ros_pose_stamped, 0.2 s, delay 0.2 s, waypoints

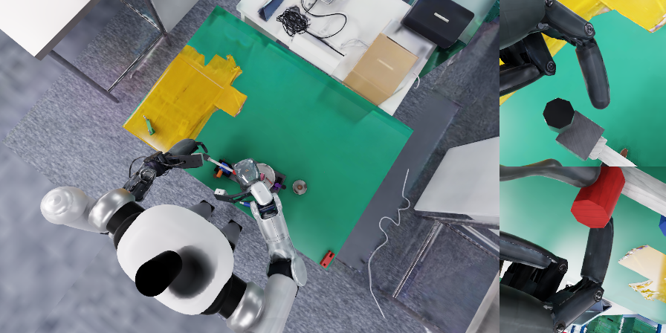R 343 35 154, 9 31 -95, 57 76 31, 18, tips 69 131 57, 54 126 141, 33 96 74, 11 104 76, -12 113 68. L 313 177 181, 22 -65 -73, -97 -18 -13, 39, tips 50 -124 95, 3 -139 150, -10 -96 73, -31 -98 75, -50 -97 68. Camera 291 -68 1117, 11 7 -99, 59 -80 1
right_pose: {position: {x: 0.3433, y: 0.0351, z: 0.1538}, orientation: {x: -0.305, y: -0.938, z: -0.165, w: 0.007}}
right_gripper: {position: 0.0180}
right_thumb: {thumb_x: 0.0691, thumb_y: 0.1313, thumb_z: 0.0568}
right_index: {index_x: 0.0540, index_y: 0.1262, index_z: 0.1412}
right_middle: {middle_x: 0.0328, middle_y: 0.0956, middle_z: 0.0738}
right_ring: {ring_x: 0.0108, ring_y: 0.1042, ring_z: 0.0761}
right_little: {little_x: -0.0115, little_y: 0.1134, little_z: 0.0675}
left_pose: {position: {x: 0.3132, y: 0.1769, z: 0.1806}, orientation: {x: 0.700, y: -0.612, z: 0.318, w: 0.185}}
left_gripper: {position: 0.0391}
left_thumb: {thumb_x: 0.0503, thumb_y: -0.1239, thumb_z: 0.0953}
left_index: {index_x: 0.0031, index_y: -0.1389, index_z: 0.1500}
left_middle: {middle_x: -0.0102, middle_y: -0.0960, middle_z: 0.0733}
left_ring: {ring_x: -0.0309, ring_y: -0.0975, ring_z: 0.0748}
left_little: {little_x: -0.0500, little_y: -0.0971, little_z: 0.0683}

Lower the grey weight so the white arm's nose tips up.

right_pose: {position: {x: 0.3432, y: 0.0351, z: 0.1535}, orientation: {x: -0.304, y: -0.938, z: -0.165, w: 0.006}}
right_gripper: {position: 0.0098}
right_thumb: {thumb_x: 0.0702, thumb_y: 0.1311, thumb_z: 0.0576}
right_index: {index_x: 0.0539, index_y: 0.1258, index_z: 0.1410}
left_pose: {position: {x: 0.3129, y: 0.1786, z: 0.1721}, orientation: {x: 0.703, y: -0.611, z: 0.315, w: 0.186}}
left_gripper: {position: 0.0441}
left_thumb: {thumb_x: 0.0499, thumb_y: -0.1243, thumb_z: 0.0946}
left_index: {index_x: 0.0032, index_y: -0.1381, index_z: 0.1497}
left_middle: {middle_x: -0.0102, middle_y: -0.0960, middle_z: 0.0734}
